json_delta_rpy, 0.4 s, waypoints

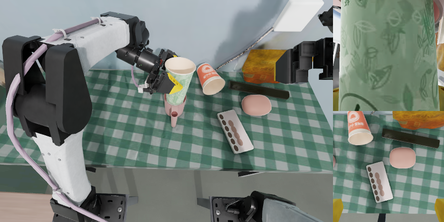R 268 -273 299, 46 0 -89, 1 -100 0, 94. L 356 -26 169, -26 -90 -36, 95 -17 -26, 80. Camera 46 5 549, 46 2 -89, 3 -100 0

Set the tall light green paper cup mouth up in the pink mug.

{"right": {"position": {"x": 0.0, "y": -0.1, "z": 0.2}}, "left": {"position": {"x": -12.9, "y": 4.1, "z": -6.8}, "rotation": {"roll": -3.1, "pitch": -6.0, "yaw": 0.3}, "grip": 0.79}}
